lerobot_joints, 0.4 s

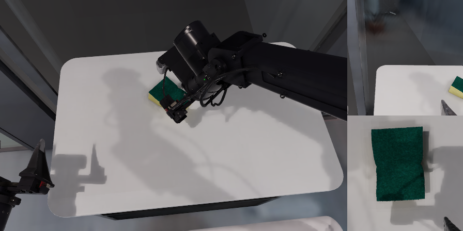R joints 34 111 80 -37 -2 -6, 368 -59 95, 25 21 -94, 63 -78 0, 87. L joints -1 0 0 -2 7 -7, 247 268 190, 98 -17 -12, -15 -98 15, 88. Camera 75 3 641, 42 -4 -91, -9 -100 0
{"right_j1.pos": 33.7, "right_j2.pos": 111.4, "right_j3.pos": 80.3, "right_j4.pos": -37.3, "right_j5.pos": -1.5, "right_j6.pos": -5.9, "right_grip.pos": 100, "left_j1.pos": -1.0, "left_j2.pos": -0.4, "left_j3.pos": 0.0, "left_j4.pos": -2.3, "left_j5.pos": 6.5, "left_j6.pos": -6.9, "left_grip.pos": 100}

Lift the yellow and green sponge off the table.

{"right_j1.pos": 33.1, "right_j2.pos": 118.5, "right_j3.pos": 82.0, "right_j4.pos": -32.0, "right_j5.pos": -2.7, "right_j6.pos": -8.8, "right_grip.pos": 100, "left_j1.pos": -1.0, "left_j2.pos": -0.4, "left_j3.pos": 0.0, "left_j4.pos": -2.3, "left_j5.pos": 6.5, "left_j6.pos": -6.9, "left_grip.pos": 100}
